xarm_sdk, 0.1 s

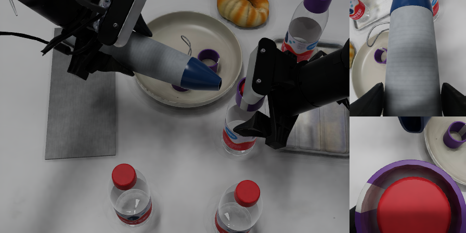R 342 -93 116, 4 56 -82, 100 -7 0, 56. L 379 80 183, 15 -52 -84, -91 26 -33, 54. Camera 30 -34 688, 45 7 -89, 16 -99 0
right.set_servo_cartesian([342.2, -93.2, 115.9, 179.9, -34.4, 85.9])
right.set_gripper_position(476)
left.set_servo_cartesian([378.8, 80.4, 182.8, -158.7, -25.8, -115.7])
left.set_gripper_position(463)

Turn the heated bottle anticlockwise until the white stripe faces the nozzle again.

right.set_servo_cartesian([337.7, -92.0, 117.0, 180.6, -35.3, 92.3])
right.set_gripper_position(299)
left.set_servo_cartesian([378.9, 80.6, 182.6, -158.8, -25.8, -115.7])
left.set_gripper_position(253)
